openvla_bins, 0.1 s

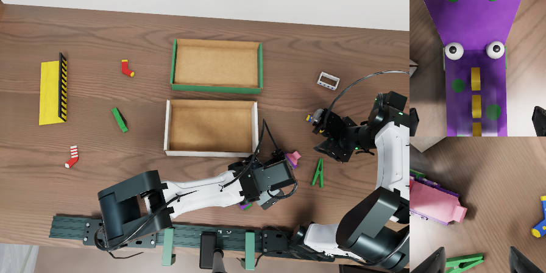R 324 14 838, -37 9 92, 54 -79 29, 48. L 164 123 858, 35 6 94, 57 78 -26, 89. Camera 925, 1 -31 -95

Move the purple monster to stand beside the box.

128 128 128 128 128 128 133 128 128 128 128 128 128 251
